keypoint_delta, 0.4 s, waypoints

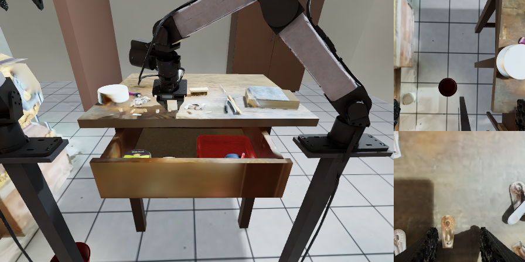R -76 271 629, 0 92 40, 100 -1 1, 38. L -481 -13 655, -1 90 44, 100 -1 5, 94. Camera 286, 1 50 87, 100 -2 0

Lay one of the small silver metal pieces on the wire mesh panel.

R496462500493499501502501501 L500500500
